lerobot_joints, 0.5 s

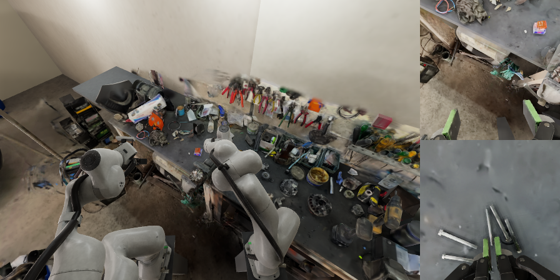R joints 46 44 -32 -104 33 148 2, 663 -137 24, 17 -2 -99, -10 -100 0, 10. L joints 5 -62 5 -160 0 127 10, 356 357 399, 50 0 -86, -1 -100 -1, 88. Camera -125 -31 1152, 63 -1 -78, -4 -100 -2
{"right_j1.pos": 46.0, "right_j2.pos": 44.2, "right_j3.pos": -32.5, "right_j4.pos": -103.7, "right_j5.pos": 33.2, "right_j6.pos": 148.0, "right_j7.pos": 2.0, "right_grip.pos": 11, "left_j1.pos": 5.1, "left_j2.pos": -62.5, "left_j3.pos": 5.0, "left_j4.pos": -159.5, "left_j5.pos": 0.2, "left_j6.pos": 127.3, "left_j7.pos": 10.4, "left_grip.pos": 100}

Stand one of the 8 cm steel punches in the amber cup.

{"right_j1.pos": 44.9, "right_j2.pos": 46.2, "right_j3.pos": -31.3, "right_j4.pos": -102.3, "right_j5.pos": 34.2, "right_j6.pos": 148.8, "right_j7.pos": 1.4, "right_grip.pos": 11, "left_j1.pos": 5.1, "left_j2.pos": -62.5, "left_j3.pos": 5.0, "left_j4.pos": -159.5, "left_j5.pos": 0.2, "left_j6.pos": 127.3, "left_j7.pos": 10.4, "left_grip.pos": 100}
